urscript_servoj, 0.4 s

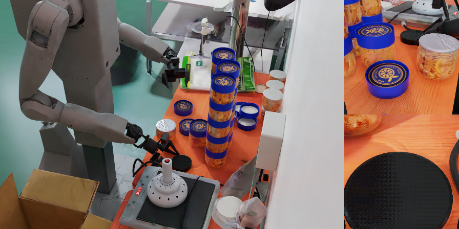R joints 23 -6 10 96 -8 -8 -15, 466 -193 18, 89 -8 -44, -9 -100 1, 89. L joints -25 32 -2 -100 22 -13 57, 376 195 139, 39 -91 -15, -92 -40 0, 90. Camera 819 -1474 1377, -21 74 -64, 96 27 0
servoj([0.3980, -0.0996, 0.1684, 1.6817, -0.1367, -0.1448, -0.2632]) # right
rq_move(3) # right
servoj([-0.4417, 0.5566, -0.0307, -1.7506, 0.3775, -0.2279, 0.9987]) # left
rq_move(1) # left

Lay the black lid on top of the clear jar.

servoj([0.3763, -0.0997, 0.1650, 1.6660, -0.1454, -0.1517, -0.2510]) # right
rq_move(0) # right
rq_move(0) # left
